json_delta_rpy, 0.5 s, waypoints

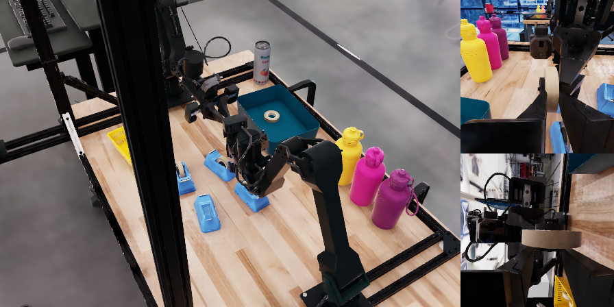R 8 66 150, 20 98 -10, 4 -11 -99, 25. L 21 98 156, 14 -96 -22, -99 -14 1, 12. Camera -449 -754 981, 35 62 -70, 87 -49 0

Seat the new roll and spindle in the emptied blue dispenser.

{"right": {"position": {"x": 0.1, "y": 0.1, "z": 0.6}, "rotation": {"roll": 0.2, "pitch": -0.1, "yaw": 0.4}, "grip": 0.50}, "left": {"position": {"x": -0.8, "y": 0.1, "z": -0.6}, "rotation": {"roll": 0.1, "pitch": 0.0, "yaw": -0.1}, "grip": 0.02}}
